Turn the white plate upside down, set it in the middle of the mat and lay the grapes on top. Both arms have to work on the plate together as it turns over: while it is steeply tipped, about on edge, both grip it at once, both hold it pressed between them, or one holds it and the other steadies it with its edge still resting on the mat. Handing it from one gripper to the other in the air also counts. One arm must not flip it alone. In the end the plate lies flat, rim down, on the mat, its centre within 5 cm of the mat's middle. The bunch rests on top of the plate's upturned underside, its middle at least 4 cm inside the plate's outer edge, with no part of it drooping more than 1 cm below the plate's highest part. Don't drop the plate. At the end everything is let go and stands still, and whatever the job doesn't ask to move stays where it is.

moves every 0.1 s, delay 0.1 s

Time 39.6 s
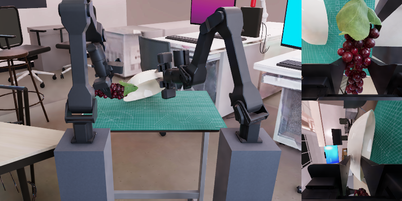C522 R503589538449523583512597480022 L457600509524596512501512401041

R501505497
R501505498
R501504499
R501504499
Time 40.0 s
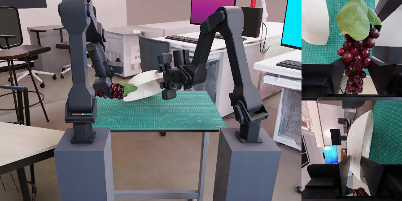C522 R503590537449524583513597479023 L457600509524596512501512401041

R501504499
R500503499
hold
R500501499499500500540
R501499499499500499540
R502501497498500498540
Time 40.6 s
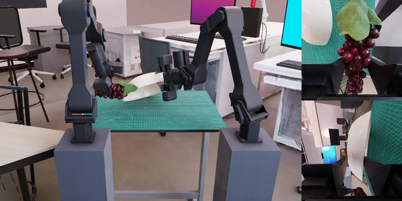C522 R504592537449528582515596476057 L457600509524596512501512401041

R503501496498500499528
R503506495496500498514
R503509496496500498500
R502510497496500498500
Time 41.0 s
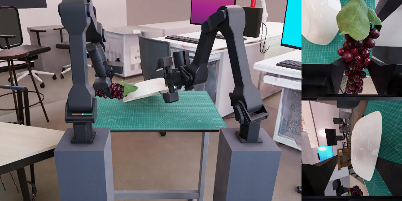C522 R505596534451535580519594471086 L457600509524596512501512401041

R502510497496500498500
R502511497496500497500
R501508497497500498500
R501508499498500498500
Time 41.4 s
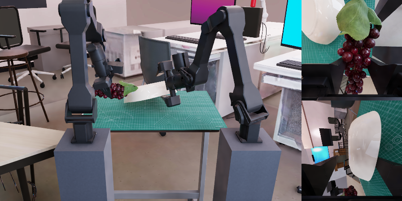C522 R506601533452542577522591465086 L457600509524596512501512401041

R500510499497500498500
R500511499496500498500
R501510500497500498500
R501512499497500498500
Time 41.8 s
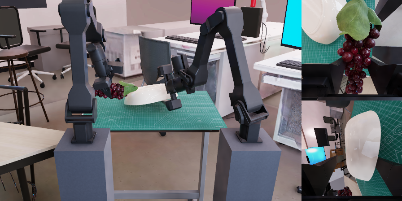C522 R507606532454547575525588460086 L457600509524596512501512401041

R500512499496500498500
R500512499496500498500
R500507500
R500507500498500498500
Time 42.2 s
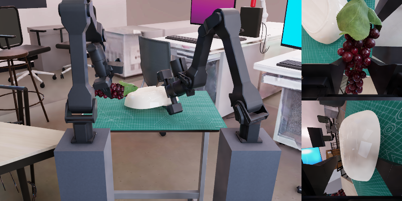C522 R508612531456553572528585455086 L457600509524596512501512401041

R500509501497500498500
R499510501496500498500 L505500504
R499511501496500498500 L509500507500501500490
R498508501497500498500 L511499509
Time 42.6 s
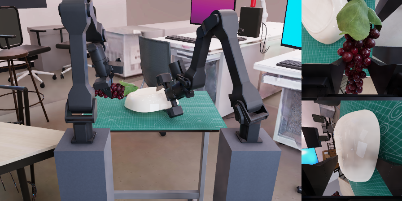C522 R508617530458559568532580450086 L459600510524596512500512401041

R499505502 L511499510
R501500500 L511499510500501500490
R502498497 L511500510
R505497492 L511500510
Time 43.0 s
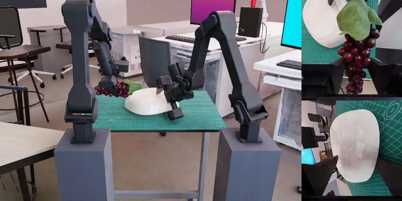C522 R509619529458561568532579449086 L463600514524596512498512401041

R506495490 L512500510500501500490
R508496489 L511499509
R508496489 L511499510
R508495490 L511500510
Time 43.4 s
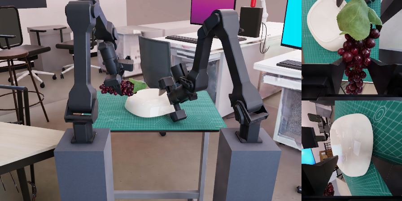C522 R512618525458560568532580449086 L467600518524596511498512401041

R507496490 L511499509
R508495491500501500500 L511500509500501501490
R510492494 L511500510
R511491495501502500500 L511500510
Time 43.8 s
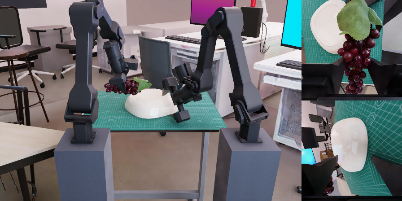C522 R515617521459561568532580448086 L472600521524597511497512401041

R510492494 L511500509
R511492497501503501500 L511500509
R513492500500503501500 L511500509
R514492502500504501500 L512501510
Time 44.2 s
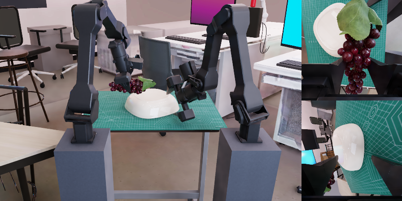C522 R520614520461560570530580448086 L476600525524597511497512401041

R513492502501503500500 L511500510
R513493503501504500500 L510500509
R513493505501504501500 L510500509
R514494505501504501500 L511501509
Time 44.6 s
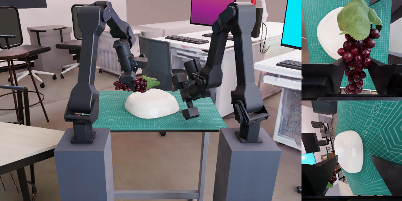C522 R526612520465561571527580446086 L480600529524597511497512401041

R514493504501504500500 L512500510
R514493504500504500500 L512500510
R513493505500504501500 L511500510
R514494505501504501500 L511500510500499500490
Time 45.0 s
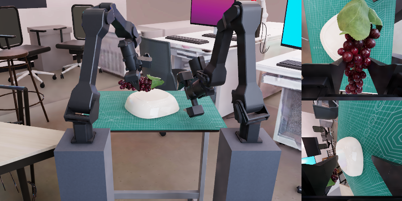C522 R532610522470561573524579444086 L486600533523597511497512401041

R513493505501504500500 L510501509
R512493505501504500500 L511501509
R512493505501504500500 L511500509
R512493505501504500500 L510499509
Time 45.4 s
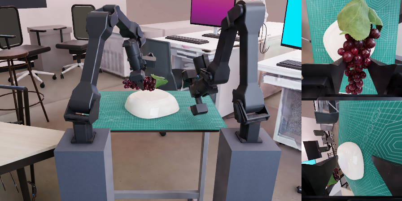C522 R537609523473561575521580443086 L490601537523597511498512401041

R511494504501503500500 L508500507500499500490
R509495504501503501500 L507500507
R504496502 L507501506
R501497501 L507500505
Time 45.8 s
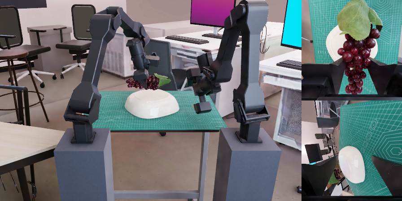C522 R540608524476560576519580443086 L493601539523597511498512401041

R500497501 L506500505500499500490
R499498501 L505500505
R499498501 L505501504
R500498501 L504500504
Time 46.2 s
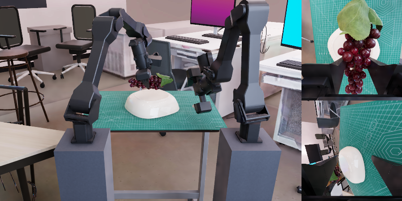C522 R540608524476560576519580443086 L495601541523597511499512401040

R499498501 L504500503
L504500503
L503500503
L504501503500499499490
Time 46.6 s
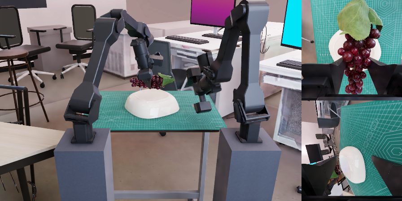C522 R540607525476560576519580443086 L496601542523597511499512401040

L504500503
L503499504
L504499503
L504500503
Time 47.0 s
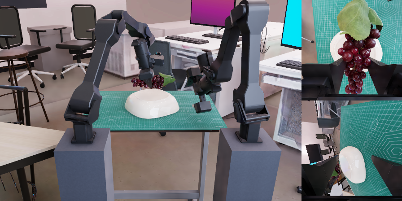C522 R540607525476560576519580443086 L497601543524596512500512401040

L504501503
L504500503
L502500502
hold
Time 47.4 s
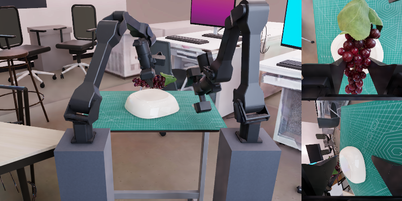C522 R540607525476560576518580443086 L499602544524596512500512401040

hold
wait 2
L500503501
L500505501
L500506500
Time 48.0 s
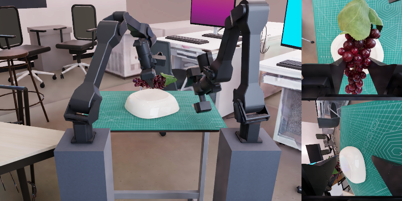C522 R540607525476560576518580443086 L499602544524596511500512401040

L500507500
L500506500
L500505501
L500505501
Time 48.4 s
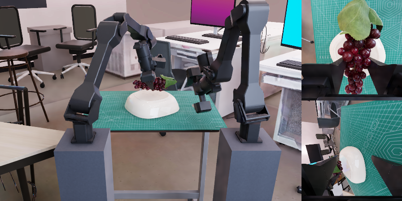C522 R540607525476560576518580443086 L499605544524596511500512401040

L500505500
L501505500
L500505500
L500505500
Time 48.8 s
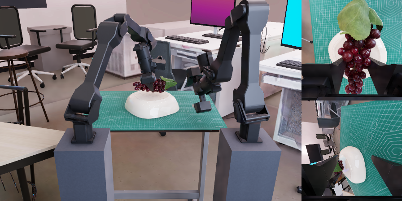C522 R540607525476560576518580443086 L499607545524596511500512401040

L500504500
L500504501
L500505500
L501504500
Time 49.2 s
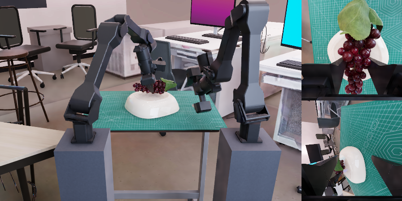C522 R540607525476560576518580443086 L499609545524596511500512401040

L500503500
hold
hold
hold
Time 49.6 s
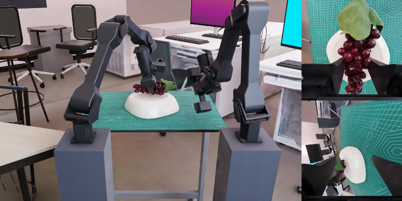C522 R540607525476560576518580443086 L499609545524597511500512401040

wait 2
L500499500500500500540
L500498500500499500540
L500498501500500500537
L500499501500500500515
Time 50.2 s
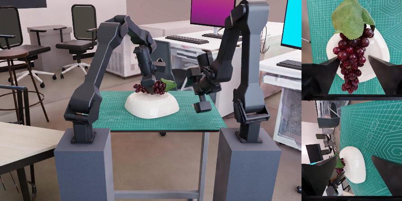C522 R540607525476560576518580443086 L499609545524597512501512401086

hold
hold
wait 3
L497490498
L490466492
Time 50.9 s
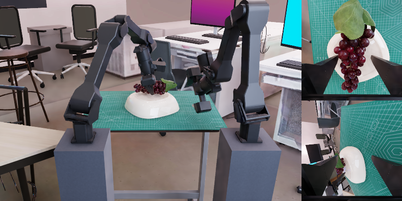C522 R540607525476560576518580443086 L499608544523597511501511401086

L480440484
L475426477
L476433473
L483455479
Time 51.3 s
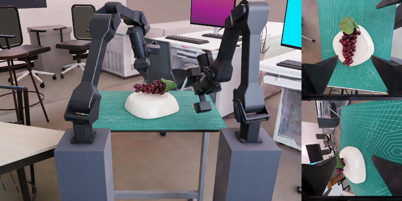C522 R540607525476560576518580443086 L489580536524596512501512401086

L492481490
L498497498
hold
hold
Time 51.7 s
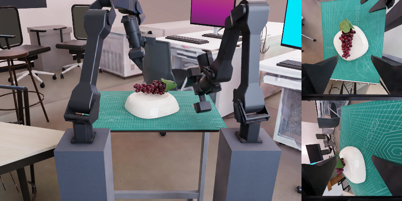C522 R540607525476560576518580443086 L488577534524596512501512401086

hold
hold
hold
hold
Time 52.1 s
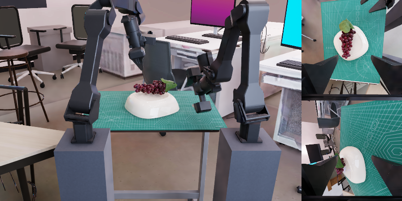C522 R540607525476560576518580443086 L488577534524596512501512401086

hold
hold
hold
hold
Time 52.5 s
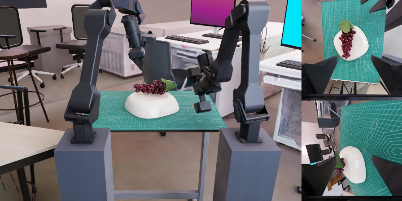C522 R540607525476560576518580443086 L488577534524596512501512401086

hold
hold
hold
hold
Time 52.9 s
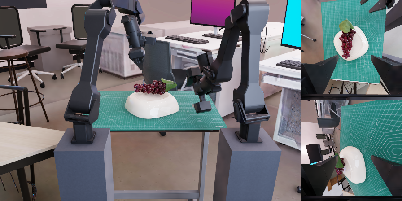C522 R540607525476560576518580443086 L488577534524596512501512401086

done
